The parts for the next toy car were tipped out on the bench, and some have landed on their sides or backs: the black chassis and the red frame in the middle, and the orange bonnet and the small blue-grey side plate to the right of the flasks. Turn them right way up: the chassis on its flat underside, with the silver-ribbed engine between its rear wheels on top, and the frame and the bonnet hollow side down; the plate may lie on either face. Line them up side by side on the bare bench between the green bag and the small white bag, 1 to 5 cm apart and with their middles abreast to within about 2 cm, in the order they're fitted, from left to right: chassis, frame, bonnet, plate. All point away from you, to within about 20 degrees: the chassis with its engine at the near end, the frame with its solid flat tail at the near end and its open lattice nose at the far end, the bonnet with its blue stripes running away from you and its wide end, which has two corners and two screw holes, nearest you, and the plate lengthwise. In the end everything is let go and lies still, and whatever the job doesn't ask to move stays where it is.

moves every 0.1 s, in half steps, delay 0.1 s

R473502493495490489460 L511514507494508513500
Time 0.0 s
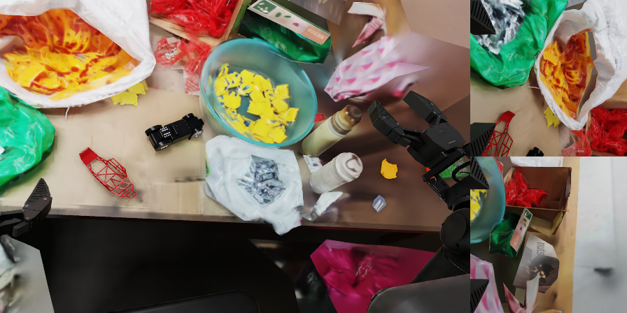C559 R624610354461525589591499541108e636640231 L456649300504558581600505491108e478633174

R443504485493482479460 L522528515489516527500
R430504481493476475464 L532538518486522529500
R428510481493474477479 L534542518486522529500
R430512481495474479494 L530546518486522529500
R430512481495472479500 L534548516487522527500
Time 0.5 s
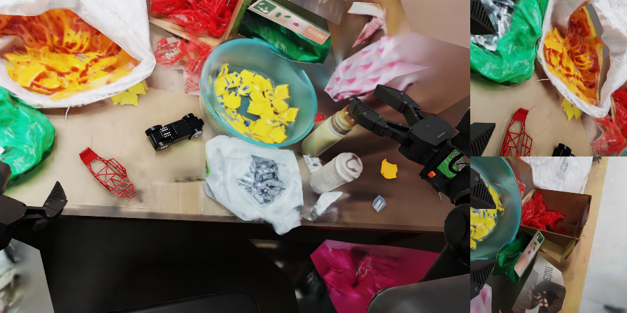C559 R611612350452538579582487556068e647635235 L461656305501566575593526476108e465628176

R430514481495472479500e555466529 L530546518487522527500
R432514481496472481500 L530546518485524526500
R436516480498472484500 L528544518485524526471
R434516478498470486500 L528542518485524526471
R460510485499482492500 L528536518485526524475
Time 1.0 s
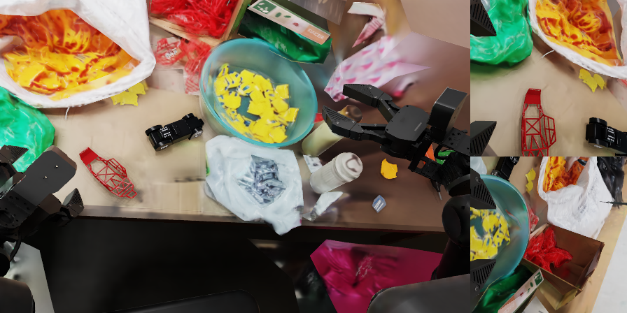C559 R593616345441549564562477575068e658628241 L468668309498575566577543453098e448620188

R488502497 L526532517485528522487
L525528513483528522500
L523526513481528520500
L522520515484528518500
L518516514484530518500
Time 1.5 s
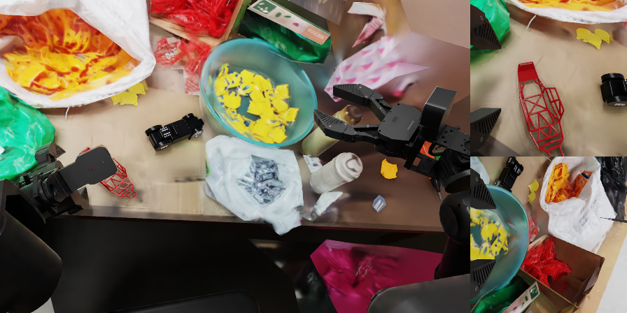C559 R590616344438550561558476578068e660627243 L475675312498584554554546430079e438612208

L521512511482532516500
L519508512482530514500
Re510492503 L519504510484530512500
Re510492503 L517502510484532512500
L517500508483532510500
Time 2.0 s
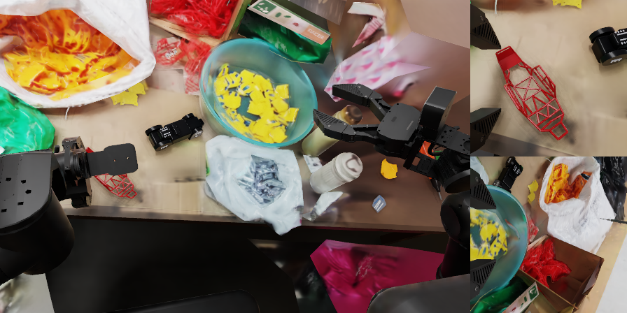C559 R590616344438550561558476578068e661626243 L481678314500593538522537410079e435605223

L515496508483532508500
L513492508483532506500
L513488508483532504500
L511486507484532502500
L511484505484532500500
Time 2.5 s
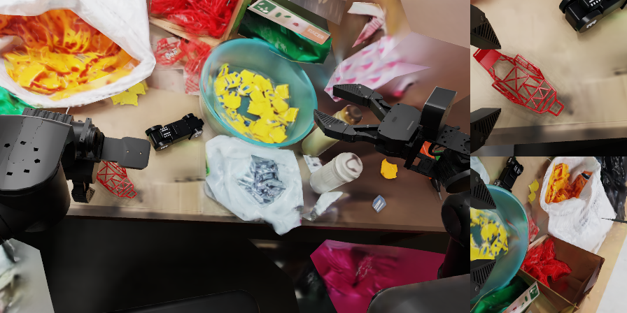C559 R590616344438550561558476578068e661626243 L486677314506598521491521403079e437603232

L512484503484532498500
L511484505484532498500
L511484505484532496500
L511484505485532494500
L503490504490518497500
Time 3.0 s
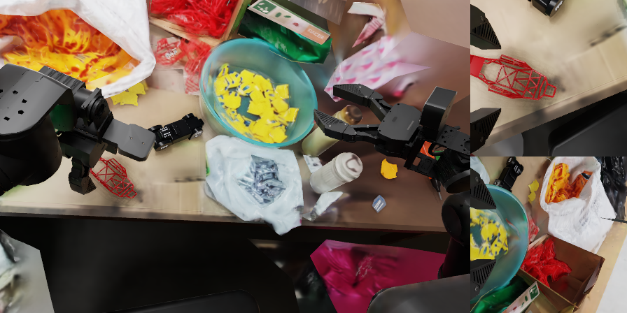C559 R590616344438550561558476578068e661626243 L490673314512599504465509407079e439602240

Re510492503 L503492504494514497500
Re510492503 L510494499490520497500
L510492503491520495500
L510494503491522495500
L508496501491524495500e516486534
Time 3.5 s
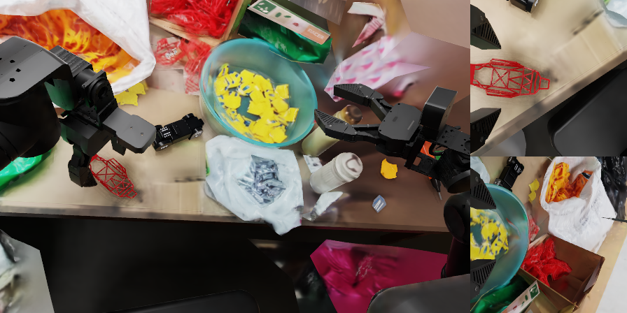C559 R590616344439550561558476578068e662625243 L492671314516599494448503414079e443602246

L512498502491520493500e514482532
L501500504496510498500
hold
hold
hold
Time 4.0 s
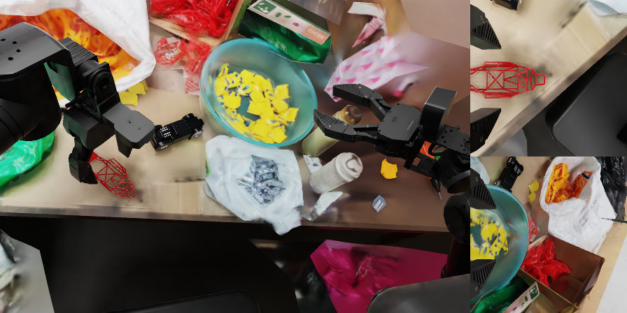C559 R590616344438550561558476578068e662625243 L494671314518597487439501421079e445600251

hold
L500520498493500491500
L503540494486500482500
L501546492489498489500
L503538492494498497500
L505520495498500500460
L502508498500500500460
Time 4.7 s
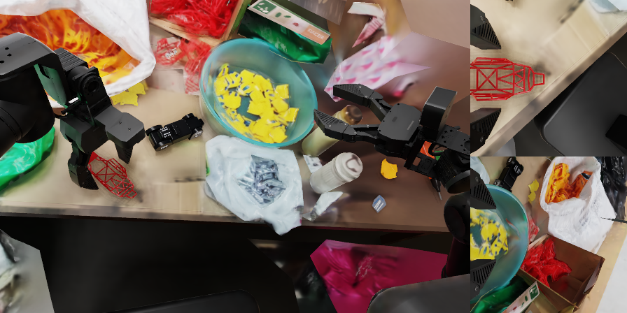C559 R590616344438550561558476578068e662625243 L495679313526595481439500421071e449603253

L500502500500500500460
L500500500500500500460
L500500500500500500460
L500500500500500500460
R475504491499492496500 L500478500
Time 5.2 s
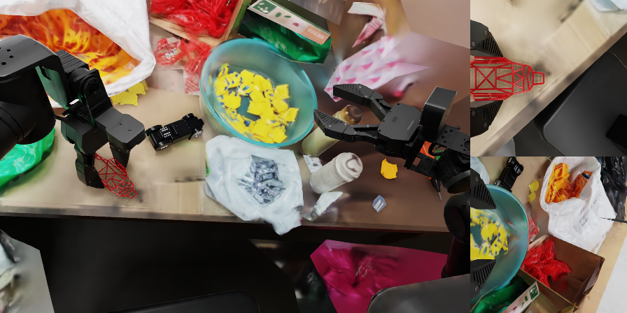C559 R590616344438550561558476578068e662624244 L495679313526595481439501421054e448603253

R448508479499482492500 L500454500
R435510474501476490500 L513440506506490487490e470472484
R435514474501476492500 L525440509509482477490e464474469
R437518474501476492500 L521452507509480475490
R437518474501476494500 L529458508509480473490
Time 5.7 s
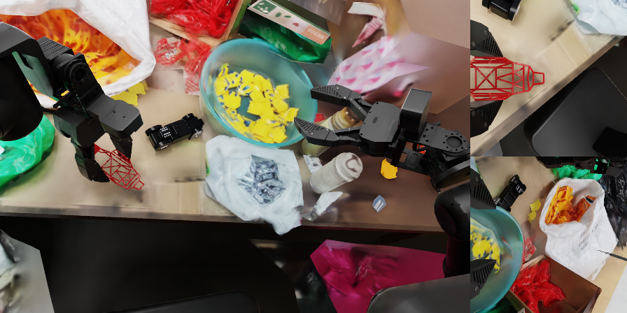C559 R577619338433554550543473586068e664621248 L498667314538592487447510416054e443599249

R437516472501476494500 L530462506507478473490
R437516472501474496500 L533462508505478472490
R437514470500474498500 L535460508503478474490
R441516470498474498500 L539458509503478474490
R440512468500472500500e496488528 L543454511503478474490
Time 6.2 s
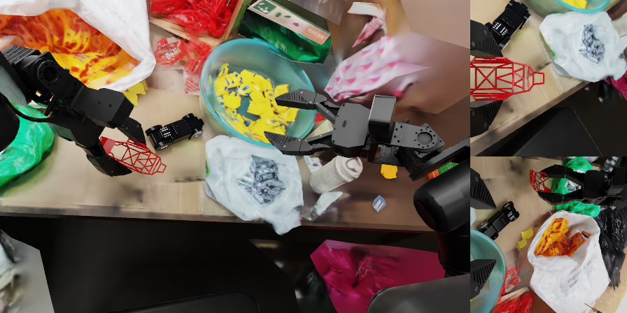C559 R561623331425557534521471593068e665619254 L506657317560580502470526408054e438598240

R439510470500472500500 L545454512503476476490
R445510471500474502500 L545456512501478478490
R453506476501480504500 L541462509498482482490
R462508479500484502500 L533468508500486484490
R468508484500488502500 L528474505500490488490
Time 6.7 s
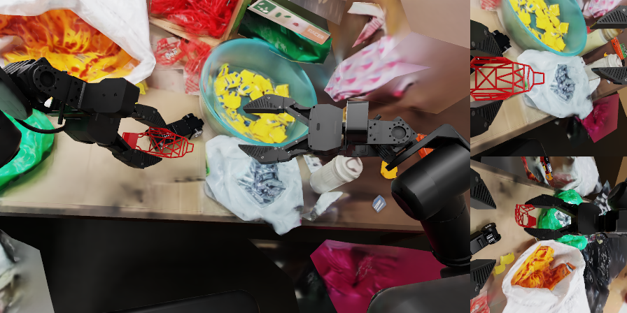C559 R548626324418555517501471596068e663617259 L517646321573566517494530405054e435597235

R473504493500492502500 L522480505499492492490
R479506493500494502500 L520482504499492492490
R482502496500494502500 L514486504499494492490e503510494
R485504494 L510490501499496494490e503512494
R486502496502496500500 L512490502501496496490
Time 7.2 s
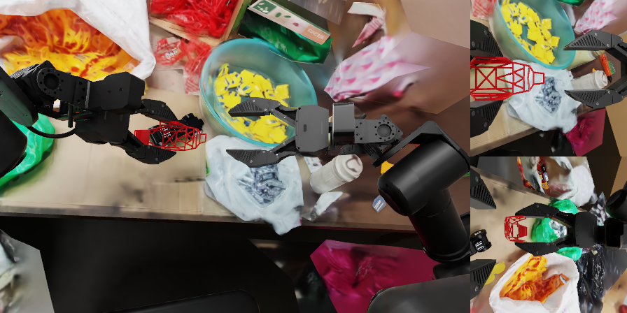C559 R542628322417554512495472596068e660618261 L522641322577560522503530405054e435598234

R486500496 L512490503501496496490
R488502497500496500500 L512490502499496496490
R489502495 L510490503499496496490
R492500497 L508492501
R494498499 L504498501
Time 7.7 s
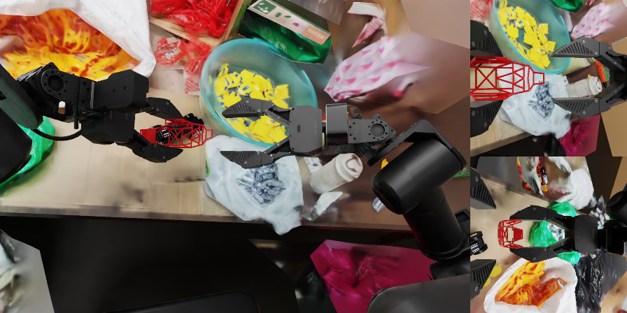C559 R540628321416554510493472596068e659619262 L524639323578558524508529405054e435599233

hold
hold
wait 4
R484512502500500502500
R469522504
R466522502498498504500
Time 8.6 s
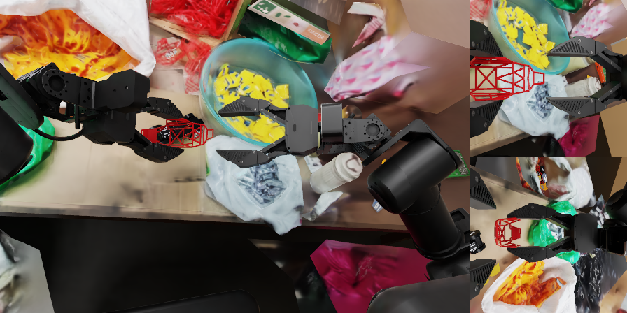C559 R537630321416554510493471596068e657620263 L524639323578558524508529405054e435599233

R471514502
R477514503
R480510499
R486506500
R492502501500500500460
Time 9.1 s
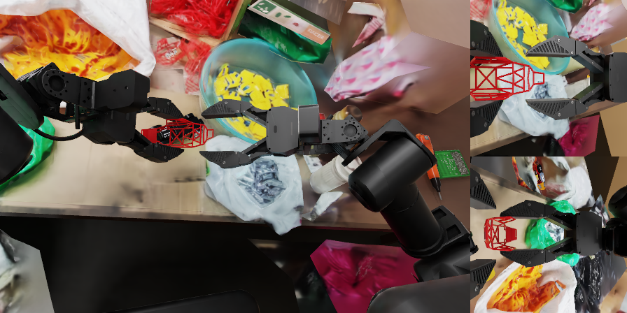C559 R531634322415553509493472596068e652622264 L524639323578558524508529405054e435599233

R498500502500500500460
R500500500500500500460
R500500500502500500460
R500500500502500500462
R500500500500502500462
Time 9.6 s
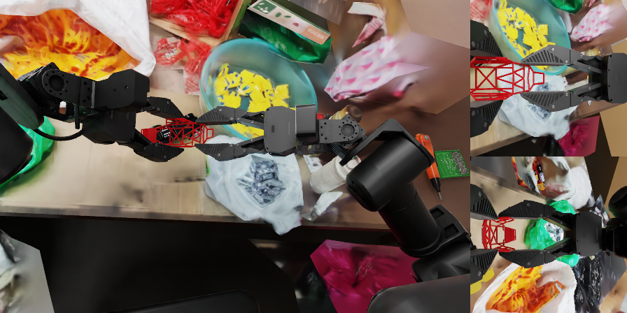C559 R531634322415553509493472596040e652622265 L524639323578558524508529405054e435599233

R500500500500502500462
L500498498500500500534
L500498498500500500534
L498500500500500500531
L496500501500500500515
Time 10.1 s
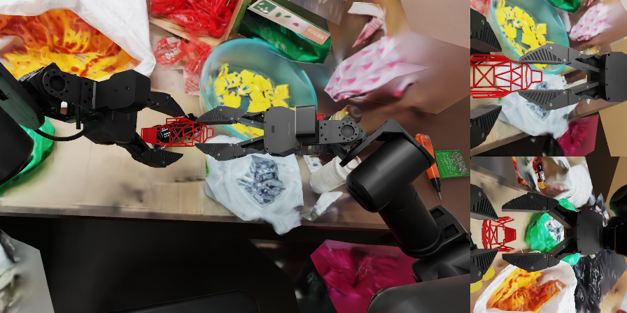C559 R531634322415553510494472596040e653622264 L525639323578557524508529405084e435599233

R500500500520486499490 L496500501
R500500500541474497490
R504508501562462492490
R504506499576452487490
R506508501580450486490
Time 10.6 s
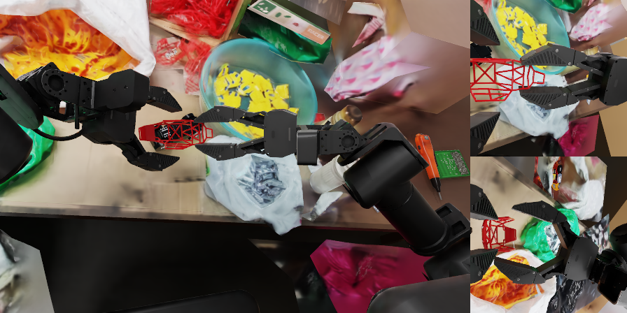C559 R530633321415551510473440575040e656618266 L524639323578557524508529405087e435599233

R503506504582450488490
R503506506582450490490
R503502506582450490490
R505500507582450488490
R503498508582450490490
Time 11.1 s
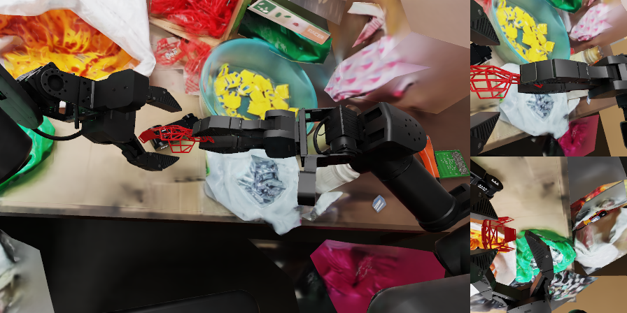C559 R531635321415552509447416486040e657610275 L524639323578557524508529405087e435599233

R499494508582450490490e480482532
R499494506582450490490e483484524
R498488504584450492490 L504502501
R498488500584450492490 L506506503501500496500
R498490498582448490490 L508506503
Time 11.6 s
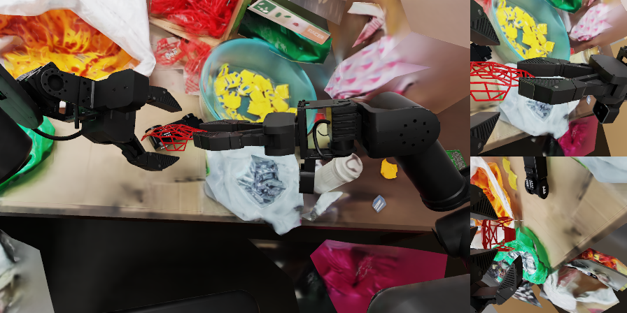C559 R531635323415552510463456418040e654605280 L524639323579557524508529405087e435599234

R499496496582448490490 L508508503499502496500
R499496494584448490490 L508506503
R502502488582448488490 L508510503499502496500
R501504490545470494490 L506506501
R503504492510492497490 L502506498
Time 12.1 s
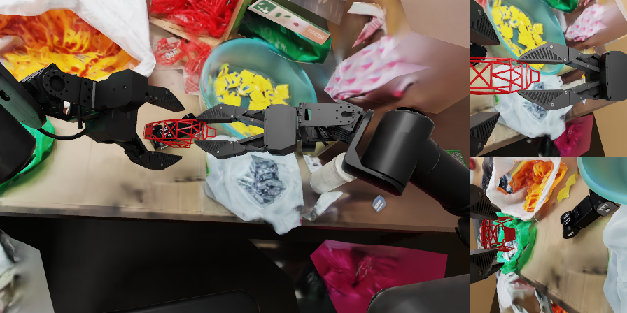C559 R531634323415552510505526404040e660598281 L526640324581554523507529405087e437601235

hold
hold
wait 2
L502504502504498501500
L501506504508496501500
L500506502506498501460
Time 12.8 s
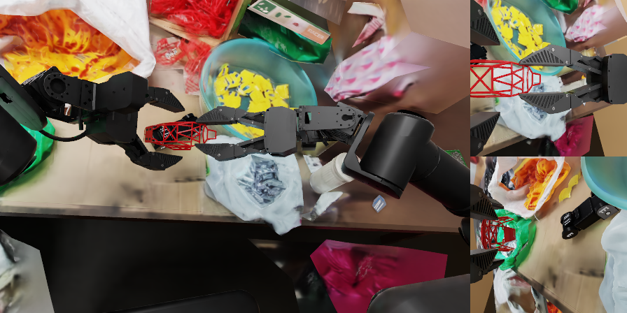C559 R531634322415552510507528404040e661597281 L526641325581554525509531405087e437602234

L500502498502500500460
L500500500500500500460
L500500502500500500460
L500500502500500500460
L500500500500500500460
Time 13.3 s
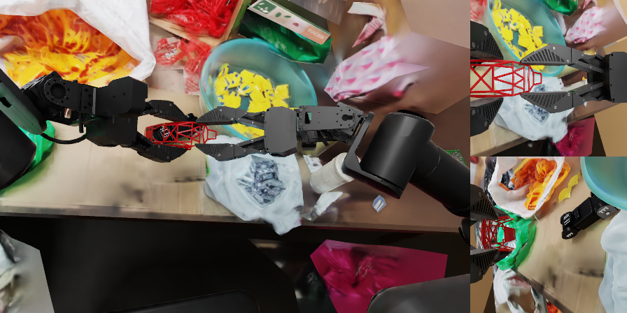C559 R531634322415552510507528404040e661597281 L526641324581553525509532406052e436602234

L500500500500500500460
R500500500500500500529
R500500500500500500529
R500500500500500500525
R500500500500500500511
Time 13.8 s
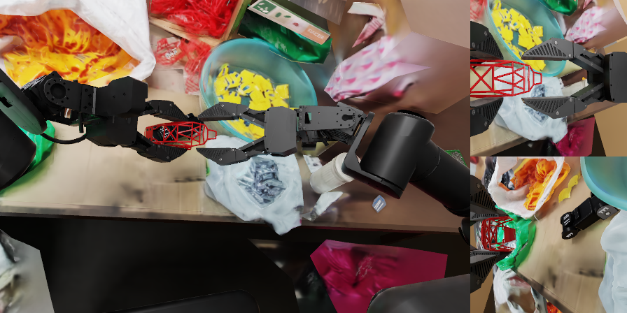C559 R531634322415552510507528404061e661597280 L526641324581553525509532406052e436602234

R525484497
R547470494
R562468502494506499500 L490512501490486503490
R564474504486512498500 L479522503481474506490
R567484509478518495512 L478524499479472507490
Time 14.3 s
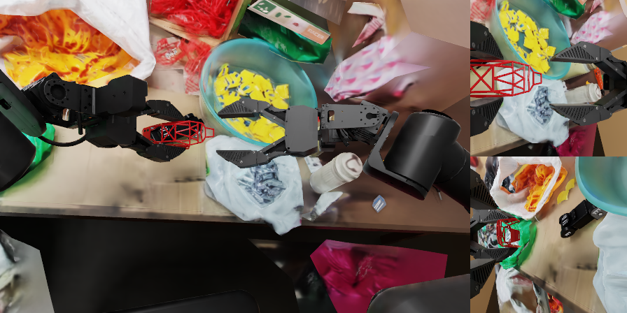C559 R542628322416553510503523403067e668591276 L524644325577557529517525405052e435601232

R567490513474524495512 L480522499481470506490
R566492516474526497509 L480522499481470506490
R565492514474526497500 L480524497481470504490
R566496516472528496500 L480522499483468504490
R566494518474528497500 L478526499481468504490
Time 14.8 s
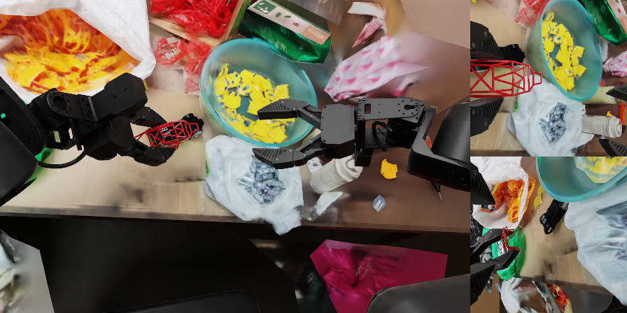C559 R558626324421559514481498402078e676584270 L517651326564566539544510411052e433598229

R566496518474528497500 L480524499484468502490
R564496516474528499500 L478522501486468502490
R564496518476530499500 L478524499483468504490
R564496518476530497500 L477524503486466502490e510526499
R564496516474530499500 L479522503488466502490e514532498
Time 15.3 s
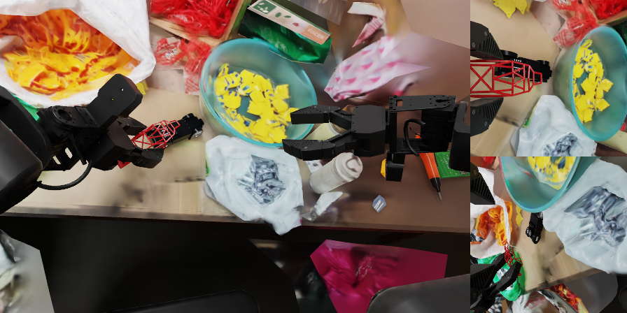C559 R573625327426564519459479411078e680579266 L512657327550574546568500426052e433599228

R564494518476530499500 L480524501486466500490
R564496518476530499500 L479520503486466500490
R562496516478530499500 L475524503486466502490
R562498516478532499500 L475524505487466504490
R562500516476532501500 L475526505487466504490
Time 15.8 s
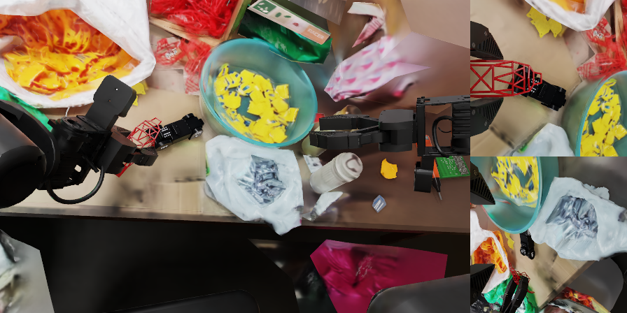C559 R588625330432569523437461432078e683574261 L506663327533581549587494452052e437606229

R561504516476530501500 L475526505485466504490
R561506514476530499500 L475526505483466506490
R559506513476532499500 L475526505485466506490
R559508513478532499500 L477524505487466506490e529532510
R557510511478532499500 L477528503489464507490e529534508
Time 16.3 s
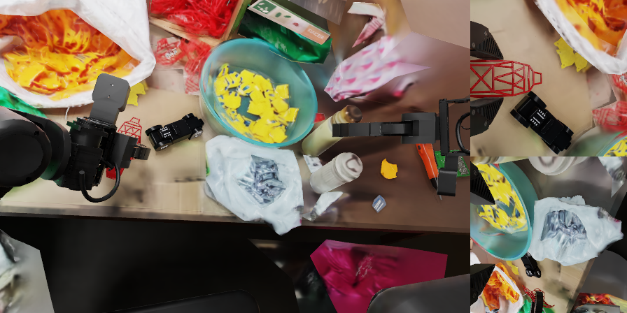C559 R603625333439575526422450462078e685571258 L499670328512588545598495483052e443613233

R557512511476532497500 L479530503489464507490
R557518511476532497500 L482534502491470507490
R555518511478532499500 L488538500493476505490
R555520509478532497500 L492536499496486503490
R553520509478532497500 L498530498
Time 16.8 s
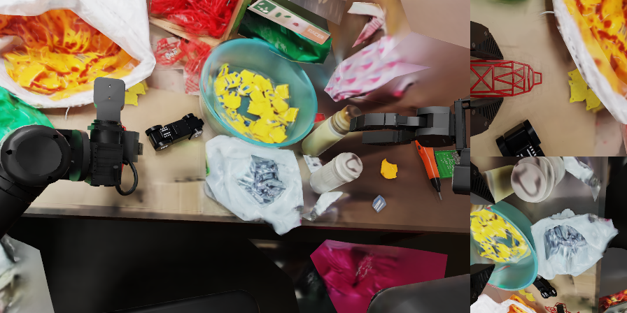C559 R619628336449582526415448500078e687569254 L494678329495592539599501511052e449620234

R551522509478532497500 L500516498500500500514
R553524509478534495500 L502506498500500500514
R552526507478534495500 L502502498500500500512
R552526507480532496500 L500500498500500500506
R550528506480532496500 L501486494
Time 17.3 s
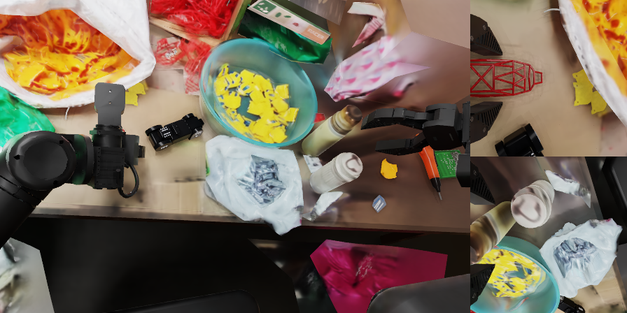C559 R630633338459588525417453531078e688568252 L494680329495592539599501511064e450621233

R550528506481534494500 L502472488
R548530506481534494500 L500456484
R546530504481532494500 L501448480
R544532504481532492500 L502466488
R544532506483534492500 L500488498e482480500
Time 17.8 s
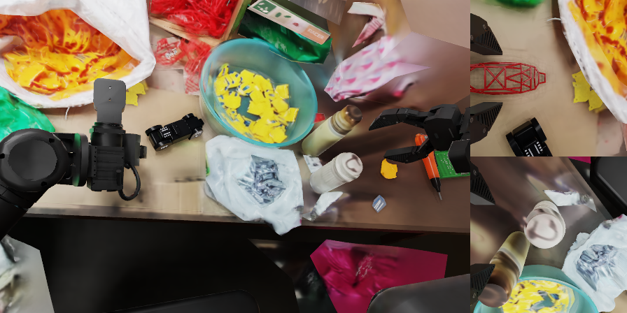C559 R643639341472594520429466562078e688568251 L494672325495592539599501511065e448619232

R540534503485534492500 Le484480502
R540536501483532490500
R540536503483532490500 L504498499
R535536507485532490500
R538536505487534488500
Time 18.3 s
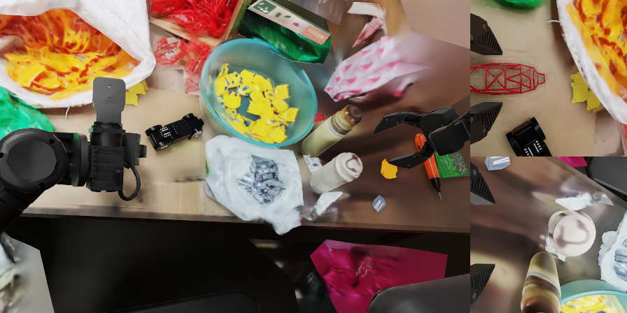C559 R655647342486598513450482585078e688569252 L494671325495592539599501511065e446617233

R538536505487534488500 Le488484502
R536538503487532488500 Le485480504
R538538505490534487500
R540538503490534487500
R538538505492532487500
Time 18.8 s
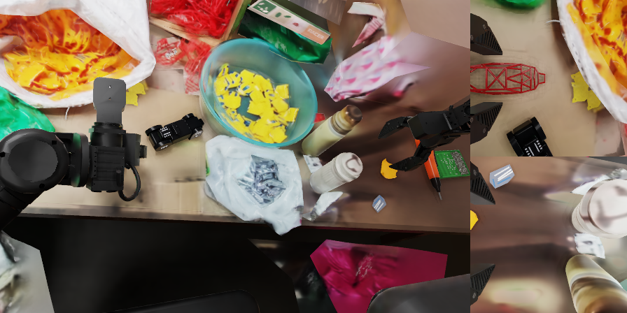C559 R666656344501600505478496597078e686574256 L494671325495592539599501511065e444615233

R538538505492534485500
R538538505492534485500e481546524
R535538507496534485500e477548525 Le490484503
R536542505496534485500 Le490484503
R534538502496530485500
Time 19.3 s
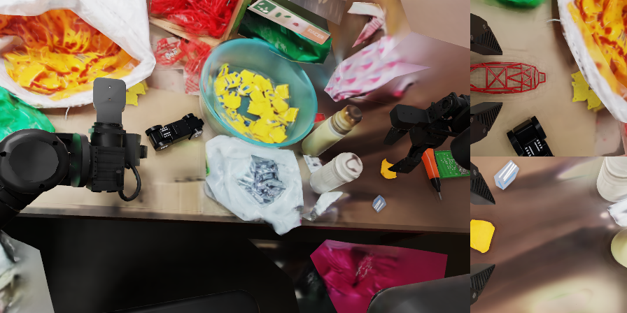C559 R677665346516599497509502600078e681583262 L494671325495592539599501511065e443613233

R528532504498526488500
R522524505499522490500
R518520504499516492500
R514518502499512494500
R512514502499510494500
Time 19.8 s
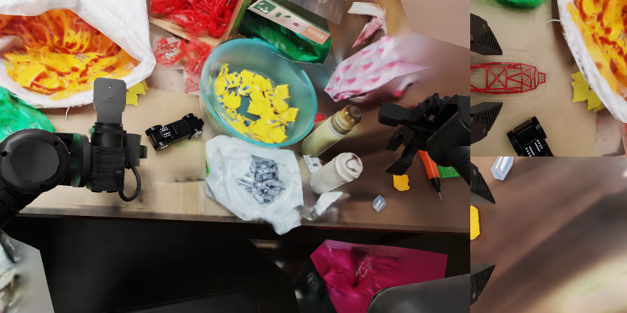C559 R684672346525596491530501595078e676590268 L494671325495592539599501511065e443612233

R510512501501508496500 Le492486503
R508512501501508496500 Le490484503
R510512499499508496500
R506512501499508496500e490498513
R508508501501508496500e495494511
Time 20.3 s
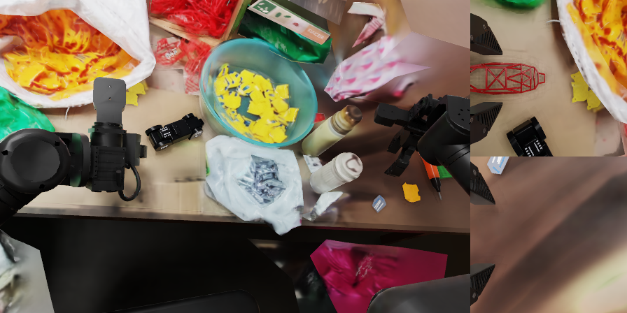C559 R686674346528595488536501593078e673592270 L494671325495592539599501511065e442611234

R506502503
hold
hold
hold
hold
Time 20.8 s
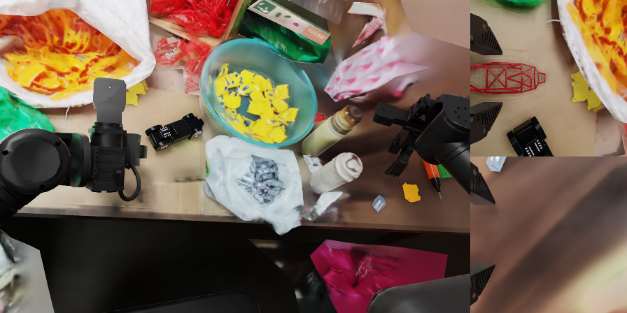C559 R687675347529595488538500592078e673592271 L494671325495592539599501511065e442610235

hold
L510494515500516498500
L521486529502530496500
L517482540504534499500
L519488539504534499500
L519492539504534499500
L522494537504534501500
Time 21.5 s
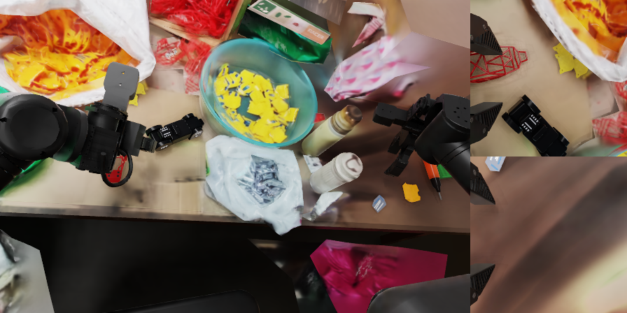C559 R687675347529595488538500592078e673592271 L500669332509591541598498482065e443607242

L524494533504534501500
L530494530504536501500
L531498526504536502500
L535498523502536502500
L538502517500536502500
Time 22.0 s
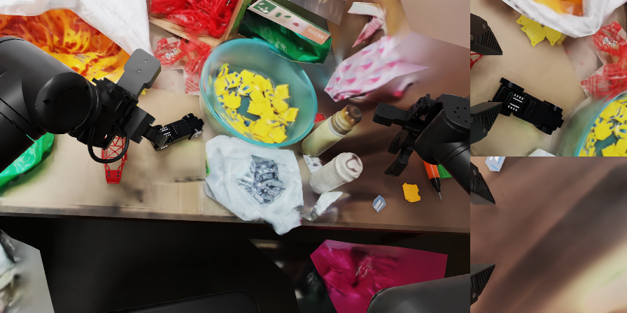C559 R687675347529595488538500592078e673592271 L509668340523589539587499451065e447603251

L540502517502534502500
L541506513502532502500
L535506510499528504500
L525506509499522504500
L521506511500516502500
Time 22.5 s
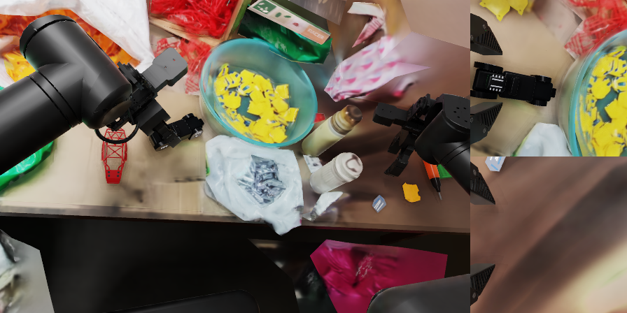C559 R687675347529595488538500592078e673592271 L519668343532590531569500427065e451598259

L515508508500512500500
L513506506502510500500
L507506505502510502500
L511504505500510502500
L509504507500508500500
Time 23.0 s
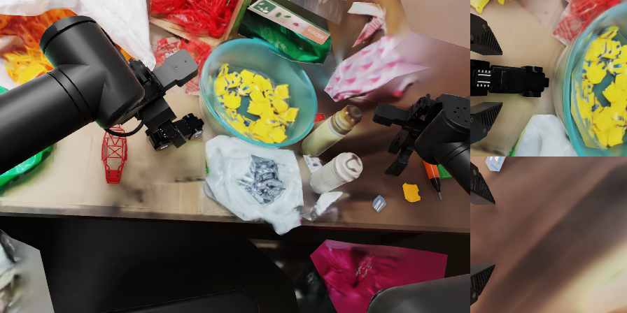C559 R687675347529595488538500592078e673592271 L523670344535590527560500420065e453596263

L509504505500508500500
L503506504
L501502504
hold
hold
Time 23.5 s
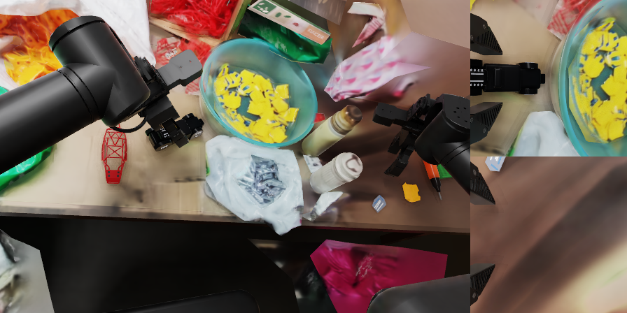C559 R687675347529595488538500592078e673592271 L525670345536590525557500417065e456595265

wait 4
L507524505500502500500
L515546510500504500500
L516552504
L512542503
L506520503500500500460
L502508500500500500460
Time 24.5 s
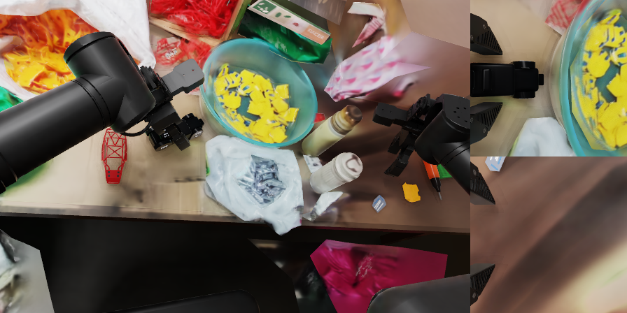C559 R687675347529595488538500592078e673592271 L528679347537589525555500416057e459598266

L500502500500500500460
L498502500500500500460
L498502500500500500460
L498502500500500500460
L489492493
